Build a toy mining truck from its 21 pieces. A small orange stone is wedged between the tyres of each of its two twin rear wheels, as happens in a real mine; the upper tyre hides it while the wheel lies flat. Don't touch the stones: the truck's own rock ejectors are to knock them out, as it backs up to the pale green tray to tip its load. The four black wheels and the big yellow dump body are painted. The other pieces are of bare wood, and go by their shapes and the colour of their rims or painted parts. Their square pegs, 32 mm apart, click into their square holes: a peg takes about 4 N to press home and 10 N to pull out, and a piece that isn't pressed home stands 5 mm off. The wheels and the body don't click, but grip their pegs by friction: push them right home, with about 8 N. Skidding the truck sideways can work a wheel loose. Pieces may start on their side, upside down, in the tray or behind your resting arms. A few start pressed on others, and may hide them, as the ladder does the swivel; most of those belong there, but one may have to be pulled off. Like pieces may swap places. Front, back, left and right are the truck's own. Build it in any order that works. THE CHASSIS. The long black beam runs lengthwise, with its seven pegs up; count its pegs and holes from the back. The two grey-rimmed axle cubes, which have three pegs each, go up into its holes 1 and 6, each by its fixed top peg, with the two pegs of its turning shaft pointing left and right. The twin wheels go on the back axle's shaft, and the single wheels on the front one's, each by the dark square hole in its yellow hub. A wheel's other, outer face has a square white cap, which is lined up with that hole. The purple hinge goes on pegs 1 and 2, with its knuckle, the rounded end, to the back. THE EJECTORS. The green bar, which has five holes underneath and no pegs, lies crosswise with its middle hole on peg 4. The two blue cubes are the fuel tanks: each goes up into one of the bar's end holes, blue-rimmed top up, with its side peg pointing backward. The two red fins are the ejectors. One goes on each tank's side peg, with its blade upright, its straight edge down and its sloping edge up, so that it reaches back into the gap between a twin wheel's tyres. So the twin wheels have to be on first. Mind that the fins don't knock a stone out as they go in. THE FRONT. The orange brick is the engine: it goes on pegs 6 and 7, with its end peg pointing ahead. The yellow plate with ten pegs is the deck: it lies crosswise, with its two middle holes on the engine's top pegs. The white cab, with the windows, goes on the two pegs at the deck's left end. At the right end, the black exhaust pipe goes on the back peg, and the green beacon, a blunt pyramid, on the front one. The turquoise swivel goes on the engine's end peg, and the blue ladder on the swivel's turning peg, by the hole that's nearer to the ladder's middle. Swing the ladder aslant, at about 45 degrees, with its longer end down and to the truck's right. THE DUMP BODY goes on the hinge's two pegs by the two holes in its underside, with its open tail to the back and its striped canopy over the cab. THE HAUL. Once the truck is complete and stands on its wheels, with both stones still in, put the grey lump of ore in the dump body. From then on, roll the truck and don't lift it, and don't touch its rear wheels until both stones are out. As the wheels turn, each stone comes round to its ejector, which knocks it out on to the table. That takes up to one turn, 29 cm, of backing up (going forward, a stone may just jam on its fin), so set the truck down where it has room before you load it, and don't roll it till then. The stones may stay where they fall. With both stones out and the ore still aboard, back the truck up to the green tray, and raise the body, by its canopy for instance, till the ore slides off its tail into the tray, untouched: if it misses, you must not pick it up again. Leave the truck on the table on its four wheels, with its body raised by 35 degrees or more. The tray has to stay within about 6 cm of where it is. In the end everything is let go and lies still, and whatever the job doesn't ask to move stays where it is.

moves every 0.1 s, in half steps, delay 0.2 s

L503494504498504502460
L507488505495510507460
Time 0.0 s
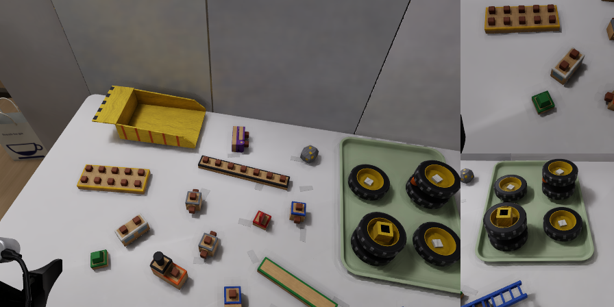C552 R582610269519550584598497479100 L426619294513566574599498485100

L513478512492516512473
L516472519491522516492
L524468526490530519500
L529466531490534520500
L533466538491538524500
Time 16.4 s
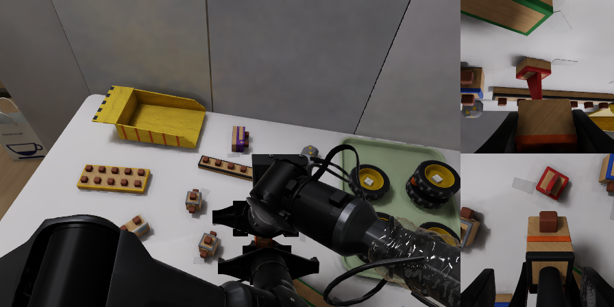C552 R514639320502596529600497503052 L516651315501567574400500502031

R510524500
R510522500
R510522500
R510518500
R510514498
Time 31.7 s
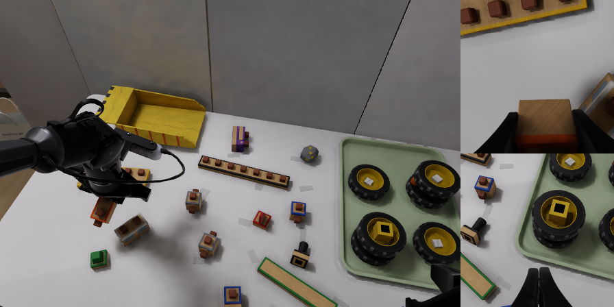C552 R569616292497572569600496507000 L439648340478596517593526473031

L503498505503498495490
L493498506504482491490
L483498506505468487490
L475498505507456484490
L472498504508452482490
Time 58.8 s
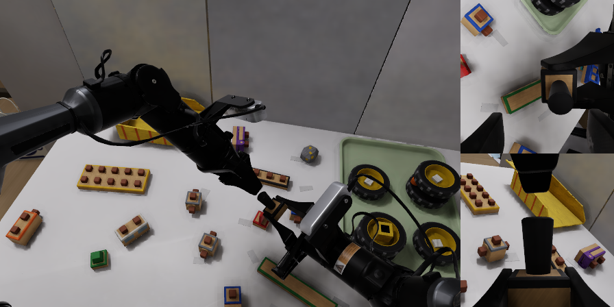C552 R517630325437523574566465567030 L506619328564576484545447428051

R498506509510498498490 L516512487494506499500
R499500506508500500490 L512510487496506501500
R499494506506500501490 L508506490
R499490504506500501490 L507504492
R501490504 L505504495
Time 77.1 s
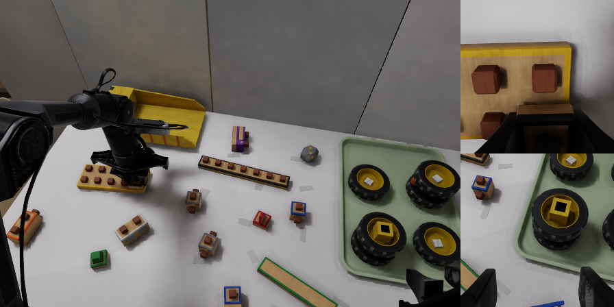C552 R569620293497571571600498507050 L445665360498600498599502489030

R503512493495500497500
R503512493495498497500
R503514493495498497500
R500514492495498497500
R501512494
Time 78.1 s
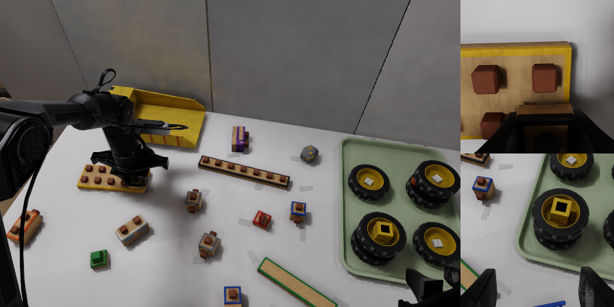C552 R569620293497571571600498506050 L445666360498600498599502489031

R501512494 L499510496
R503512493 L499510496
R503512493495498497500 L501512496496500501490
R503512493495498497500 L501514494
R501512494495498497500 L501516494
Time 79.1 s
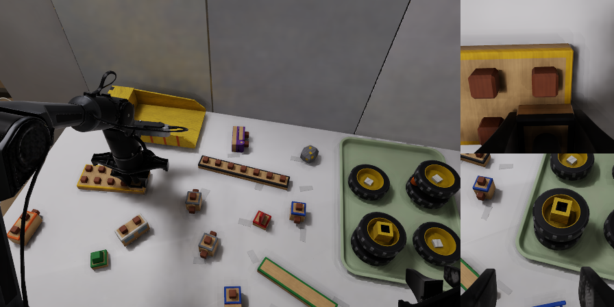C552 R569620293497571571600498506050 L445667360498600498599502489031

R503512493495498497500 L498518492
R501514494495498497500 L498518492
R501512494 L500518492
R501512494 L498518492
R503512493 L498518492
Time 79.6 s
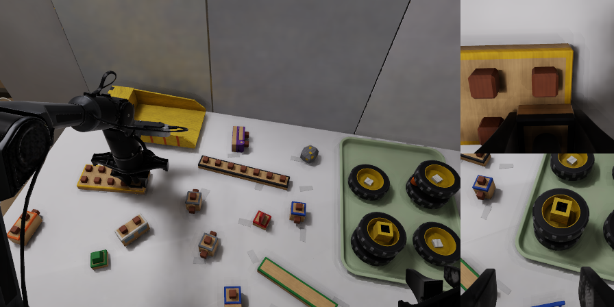C552 R569620293497571571600498507050 L445667360498600498599502489031

R503512493495498497500 L498518492
R503512493495498495500 L500518492
R501512494495498497500 L498518492
R501512494 L498518492
R503512493495500497500 L498518492
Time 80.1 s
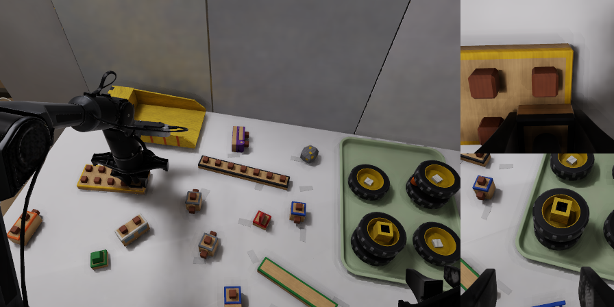C552 R569620293497571571600498506050 L445667360498600498599502489031

R503512493495498497500 L498516492
R503512493495500497500 L500516492
R501512494495498497500 L500516492
R501512494 L498516492
R503512493495498497500 L498518492
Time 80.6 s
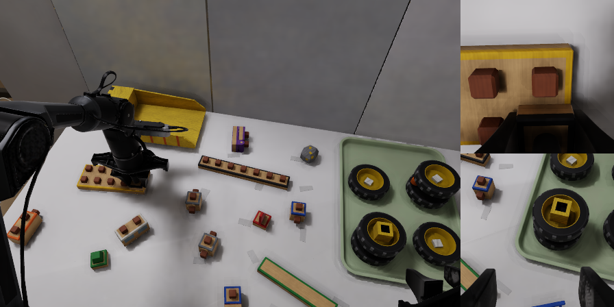C552 R569620293497571571600498506050 L445667360498600498599502489031

R501512494495498497500 L498518492
R501512494495498497500 L501506496498500500490
R501512494 L502496500
R501514494 L502498500500500500514
R503512493 L502498500500500500506
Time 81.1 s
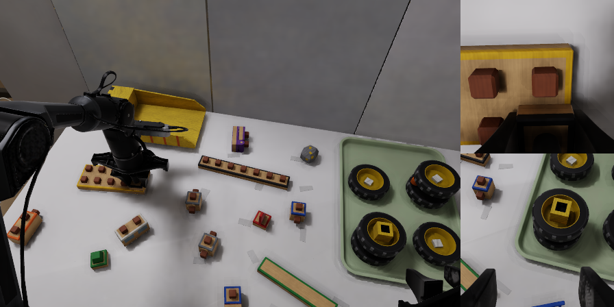C552 R569620293497571571600498507050 L445667360498600498599502489031

R503512493
R501514494
R501512494
R501512494
R503514493
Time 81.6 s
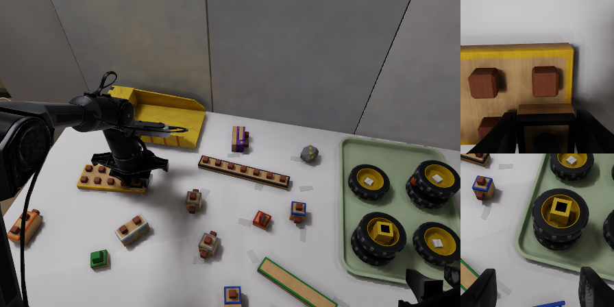C552 R569620293497571571600498507050 L445667360498600498599502488036

R501512494
R500512492
R501512494
R503514493
R503512493
R501512494
R501512494
R501512494
R500512492
R501512494
R503514493
R503512493
R503512493
R501512494
R501512494 L500484500
R501512494 L502468500
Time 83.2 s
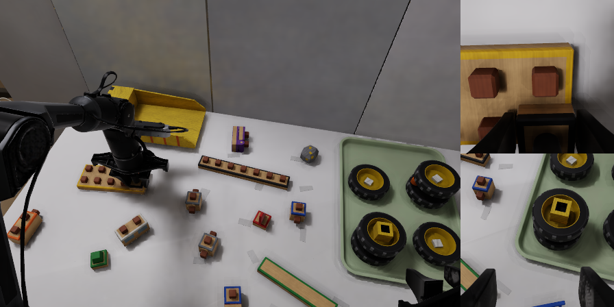C552 R569620293497571571600498507050 L445667360498600498599502488036

R500512492 L505440493500506500500
R501512494 L508416488500512500500
R501512494 L510424469502526500500
R501512494 L513444454502538500500
R501512494 L512466440502546500500
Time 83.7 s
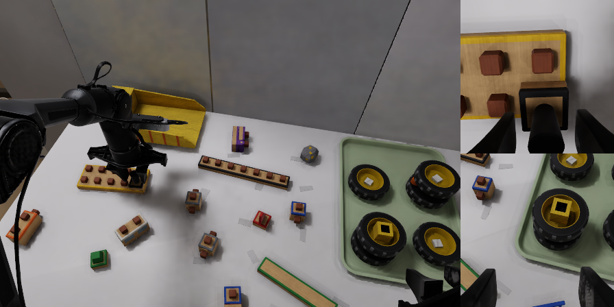C552 R569620293497571571600498507050 L445661359498600497599502487036

R503512493 L508478433500550500500
R503514493495500497500 L506482431500550500521
R503514493495498497500 L504482434502550500521
R503512493495498497500 L505484438502548500511
R500512492495498497500 L505486444504546499500
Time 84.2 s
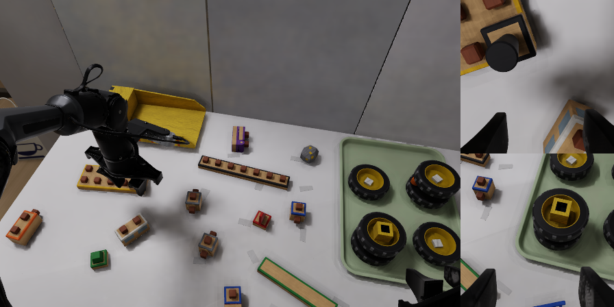C552 R569620293497571571600498506050 L447653347497600497589501455051

R500512492 L504490462504532499500
R501512494 L502492469504528497500
R503514493495500497500 L500492471504526497500
R503512493495498497500 L501494475504522499500
R503512493495498497500 L503498477504518499500
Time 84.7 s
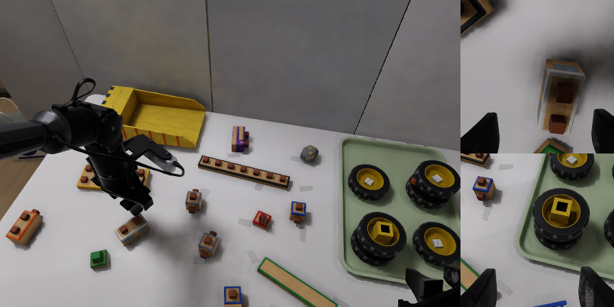C552 R569620293497571571600499506050 L447651338497600498576501436057

R501512494495498497500 L504502481504514499500
R501512494 L500504482504514499500
R501512494 L501502487504512499500
R503512493 L500504492504510499500
R503512493495498497500 L501508496502506500500
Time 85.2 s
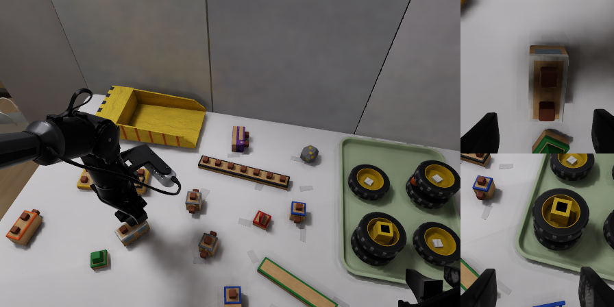C552 R569620293497571571600498506050 L447652333497600498568501426057

R503512493495498495500 L501510496502506500500
R501512494495498497500 L501508496
R501512494 L501506496
R503512493495500497500 L502504498
R503512493495500497500
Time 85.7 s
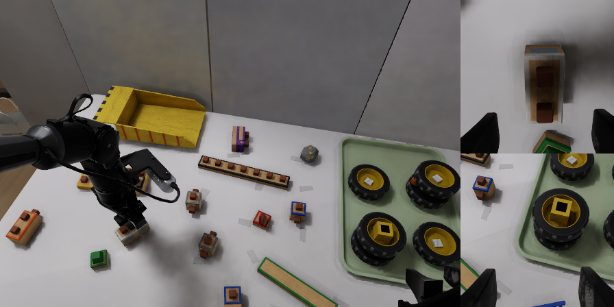C552 R569620293497571571600498506050 L447653333497600499565501424057

R503512493495500497500
R503514493495498497500
R503514493495498497500
R501512494495498497500
R501512494495498497500
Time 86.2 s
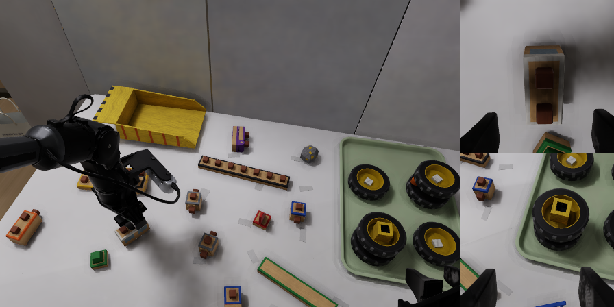C552 R569620293497571571600498506050 L447653333498600500565501424057

R501512494
R503512493
R503514493
R501514494
R501514494
R501512494
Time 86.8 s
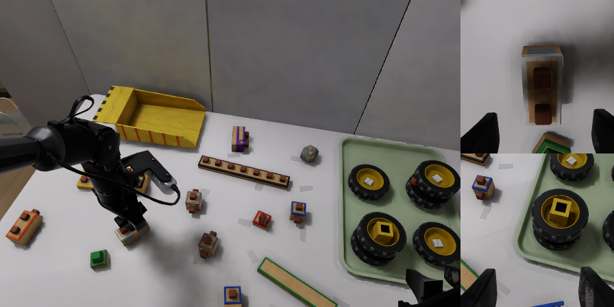C552 R569620293497571571600497507050 L447653332498600500565501424057

R500512492 L498514500
R500514492 L498528500
R501514494 L498544500
R501512494 L498552500
R503512493 L498550502
R501512494 L498546502
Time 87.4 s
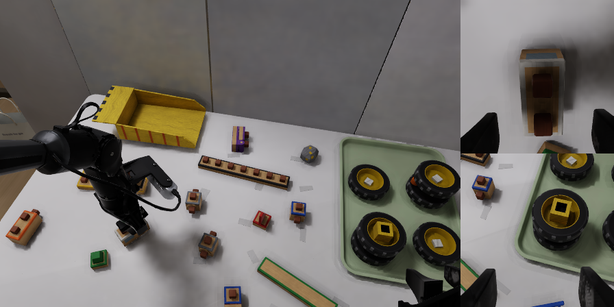C552 R569620293497571571600497507050 L447657332498600500564501423057

R500514492 L498540502
R501512494 L498534502
R501512494 L498526502
R501514494 L498520502
R501512494 L498512500
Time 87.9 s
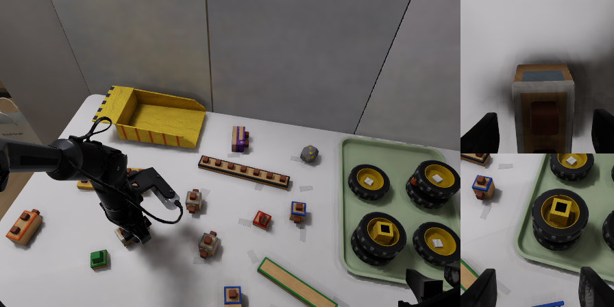C552 R569620293497571571600497507050 L447667332498600500564501423057

R500512492 L498506500
R500512492 L496504501500498498460
R501514494 L496502499500498498460
R503514493 L498502498500500500460
R501512494 L498502498500498500470
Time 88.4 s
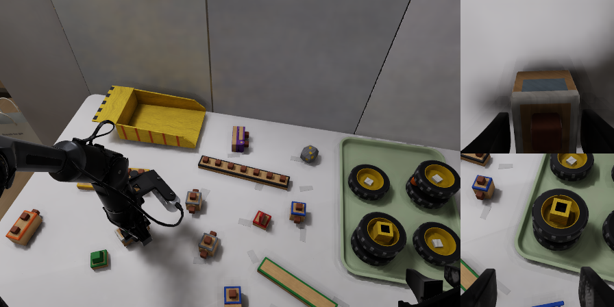C552 R569620293497571571600497507050 L447669332498600500564502423037

R500512492 L498502498500498500470
R500514492 L498502498500498500470
R501514494 L498492498
R501512494 L498482498
R503512493 L498468498
R501514494 L498454500
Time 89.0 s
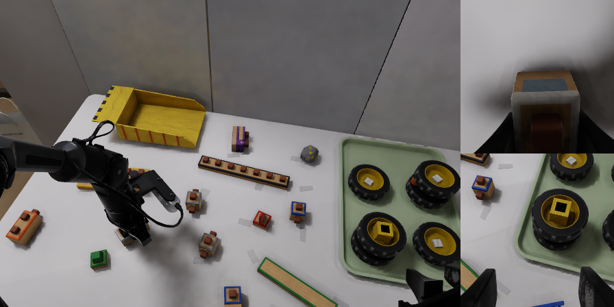C552 R569620293497571571600497507050 L447669332498600500563502423031

R500512492 L498450500
R501512494 L501452504
R501512494 L501466504
R500514492 L501478504
R500512492 L501486504
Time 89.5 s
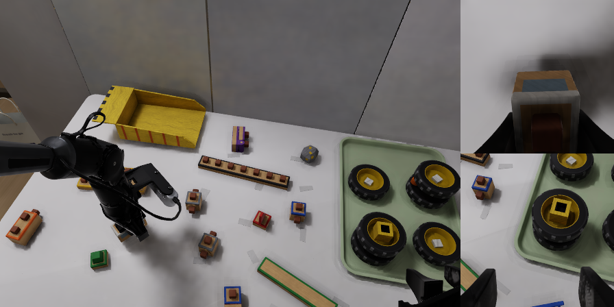C552 R569620293497571571600497507050 L447662332498600500563502423031

R501512494 L501488506
R501514494 L501488506
R500512492 L501492506
R500512492 L501494504
R501512494 L501494504
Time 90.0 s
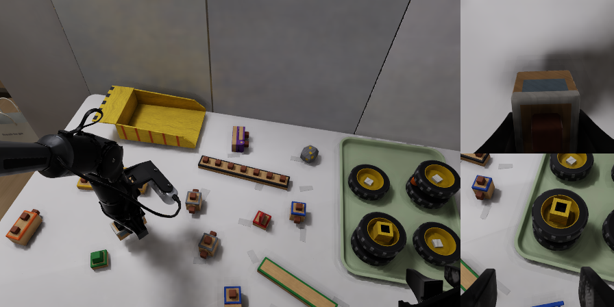C552 R569620293497571571600497507050 L447660332498600500563502423031

R501514494 L501494504
R500514492 L501494504
R500512492 L501494504
R501512494 L500496502
R500512492
R500512492
R501512494
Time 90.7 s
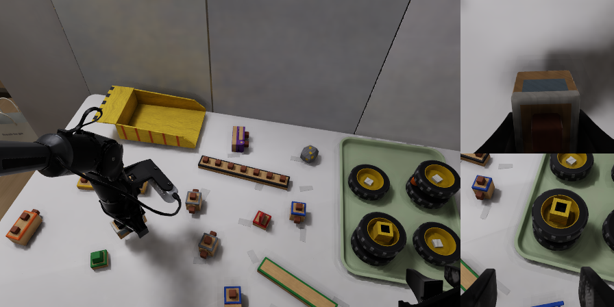C552 R569620293497571571600497507050 L447660332498600501564502423031

R501514494 L495486503502494500490
R500512492 L491474504504492499490
R500512492 L482460512505484497490
R501514494 L473454518507476496490
R501512494 L461454531505468497490
R500512492 L455454538505462497490
R501512494 L449460548504458499490
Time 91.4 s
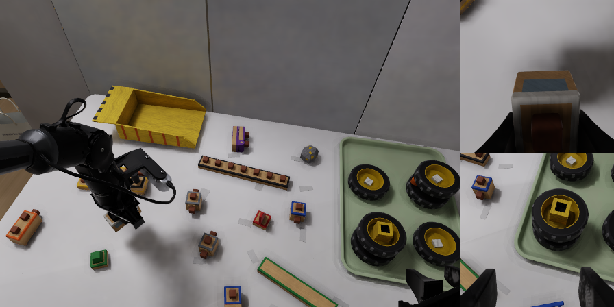C552 R569620293497571571600497507050 L444653334499600504570504429031

R501512494 L445466550500454500490
R500512492 L443478557498454498490
R500512492 L441492559494456499490
R500514492 L457502540492470500490
R500512492 L460510541492472500490
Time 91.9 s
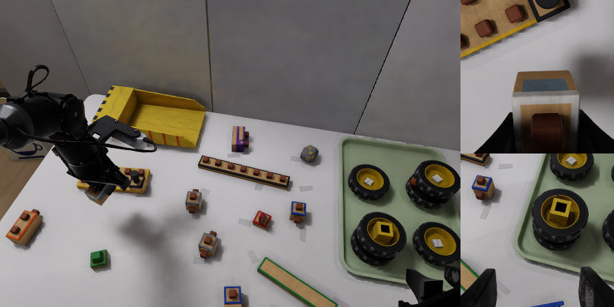C552 R569620293497571571600497507050 L435645344499600507587504451031

R500512492 L455514548490472500490
R501512494 L457514548492474500490
R501512494 L454518553492474500490
R500512492 L456520552494474499490
R501512494 L462520545494478499490
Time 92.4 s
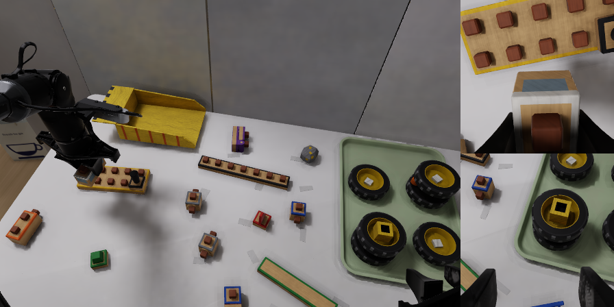C552 R569620293497571571600497507050 L426645354498600503595503470031

R501512494 L467524538496484499490
R500512492 L472526532496488501490
R500514492 L476528530496488501490
R500514492 L484522520496492501490
R500512492 L486522511498494498490
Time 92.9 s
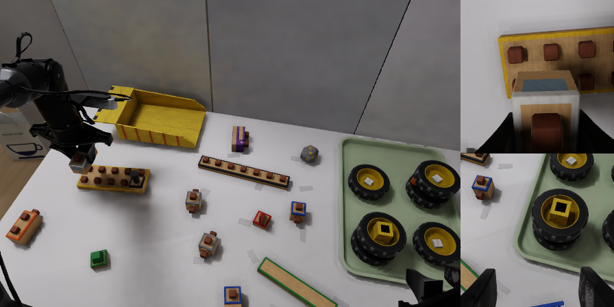C552 R569620293497571571600497507050 L419649365498600500599502484031

R500512492 L487524507
R500514492 L489526506
R501512494 L489526506
R501512494 L491524508
R500512492 L493524508
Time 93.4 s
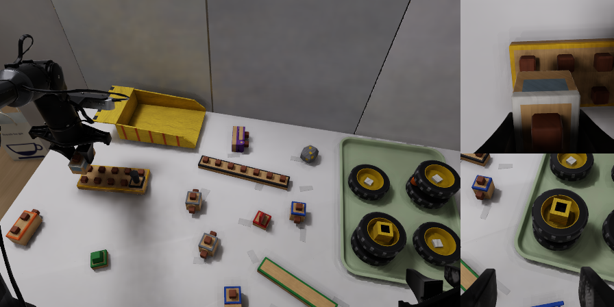C552 R569620293497571571600497507050 L417652366498600498599502488031

R501512494 L493524506
R501512494 L493522506
R500512492 L494520501
R501512494 L496518499
R501512494 L498514498
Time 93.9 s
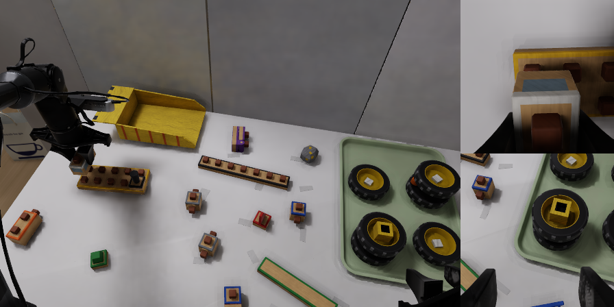C552 R569620293497571571600497507050 L416654367498600499599502488031

R500512492 L498514498
R501512494 L498514498
R501512494 L498514498
R501512494 L498514498
R500512492 L498514498
R500512492 L498512498
R501514494 L498508498
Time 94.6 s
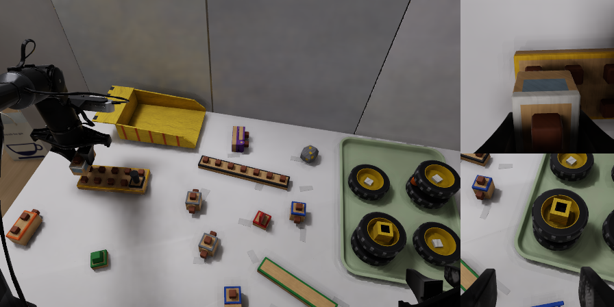C552 R569620293497571571600497507050 L416655367498600499599502488031

R501512494
R500512492
R500512492
R501514494
R501512494 L498508498
R500512492 L496514499
R500514492 L494516499
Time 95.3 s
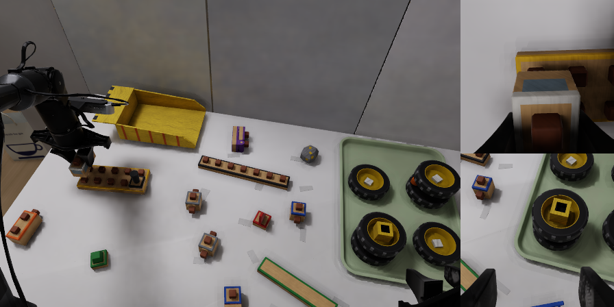C552 R569620293497571571600497507050 L415656367498600498599502488031

R501512494 L496516499
R501512494 L498516498
R500512492 L498514500
R501512494 L500512500
R501512494 L500512500
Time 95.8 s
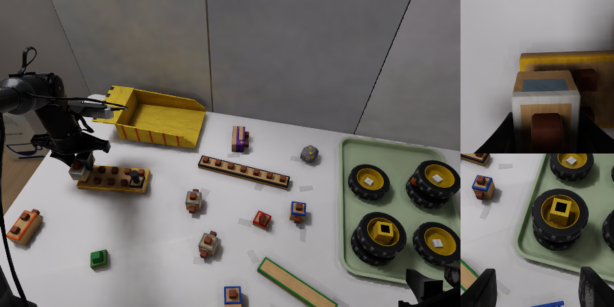C552 R569620293497571571600497507050 L414659367498600498599502488031

R500512492 L500508500
R501512494 L500506500
R501512494 L502502500
R500512492
R500512492
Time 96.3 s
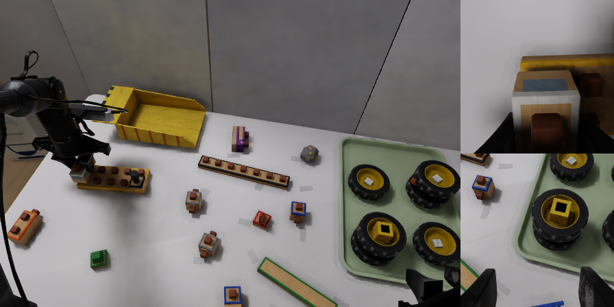C552 R569620293497571571600497507050 L414661367498600498599502488031

R501512494
R501512494
R500512492
R501514494
R501512494
R500512492
R500512492
R501512494
R501512494
R500512492
R501512494
R501512494
R500512492
R500512492
R501512494
R501514494
R500514492
R501512494
R501512494
R500512492
R500512492
R501512494
R501512494
R500512492
R501512494
R501512494
R500512492 L500502502
R500512492 L500504502
R501514494 L500508502
R501514494 L498510502
R500512492 L500512500
R500512492 L500512498
R501512494 L500510498
R500514492 L500508500
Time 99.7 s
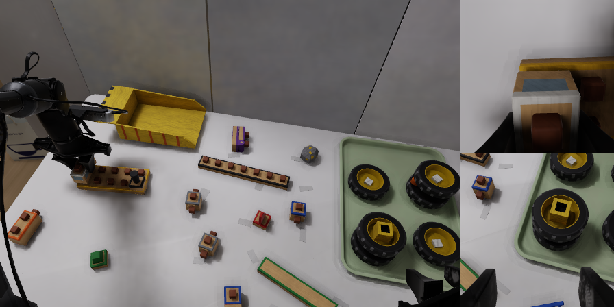C552 R569620293497571571600497507050 L414662367498600499599502488031

R500514492 L500506500
R501512494 L500504500
R501512494
R500512492
R500512492
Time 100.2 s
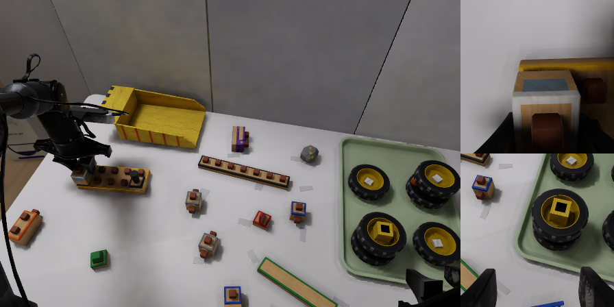C552 R569620293497571571600497507051 L414663367498600498599502488031

R501512494
R501512494
R500512492
R501512494
R501512494
R500514492
R500512492 L500504500
R501512494 L502506498
R501512494 L502508498498500500490
R500512492 L501510496
R501512494 L501512494
R501512494 L501516494496500499490
R500512492 L501518494
R500512492 L500520492
R501514494 L500522492
R501512494 L502524489
R501512494 L502528489
R500512492 L501530487494500499490
R501512494 L503532487494500499490
R501512494 L503532485492500500490
R500512492 L503532485492500500490
R501512494 L501532485494500499490
R501512494 L501530485494500499490
R500512492 L501530485494500499490
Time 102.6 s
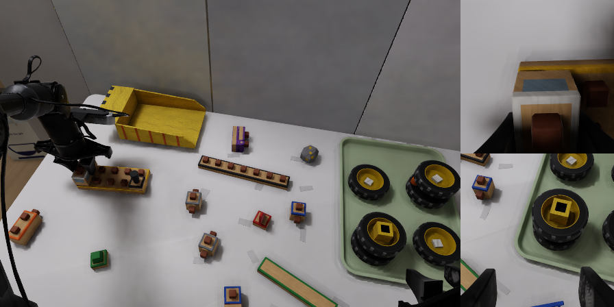C552 R569620293497571571600497507051 L414664367498600498599502488031

R500512492 L501528485492500500490
R501512494 L501528485492500500490
R501512494 L501528485492500500490
R501512494 L501526487494500499490
R500512492 L501526487494500499490
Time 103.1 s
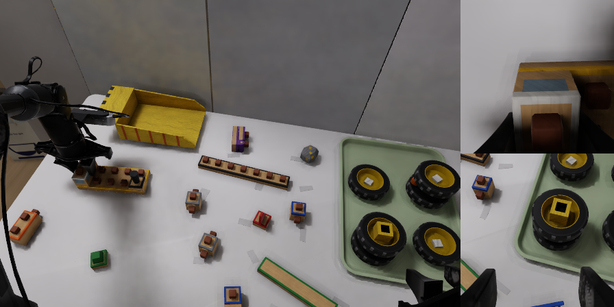C552 R569620293497571571600497507051 L414665367498600498599502488031

R501512494 L501524487494500499490
R501512494 L501526485494502499490
R500512492 L501526485494502499490
R500512492 L501524487494500499490
R501512494 L501526487494500499490
R501512494 L501526485494500499490
R501514494 L501526485494500499490
R500514492 L501526487494500499490
R500512492 L503510493496500499490
R501512494 L502496500500500500490
R501512494 L502498500500500500514
R500512492 L502500498500500500507
R500512492 L502500498500500500505
R501512494
R501512494
R500512492
